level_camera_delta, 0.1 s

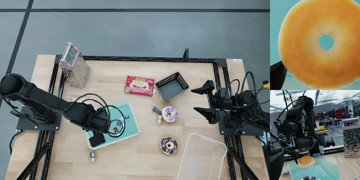R 252 792 318, -98 -18 5, 3 15 99, 80. L -181 951 237, 10 99 6, 40 1 -92, 76. Camera 1024, 0 91 42, 100 0 0

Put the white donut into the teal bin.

R500500500 L497526502500499500492
